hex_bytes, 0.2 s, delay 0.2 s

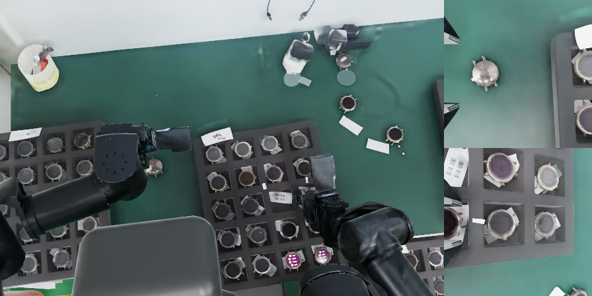R 213 1218 222, -6 89 44, 99 -1 16, 39. L -190 1179 293, 1 100 0, 11 0 -99, 66. Camera 1245, 0 96 27, 100 0 0

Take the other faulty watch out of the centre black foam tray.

80B7FE7F5800800800A4D8008008008008008005FD
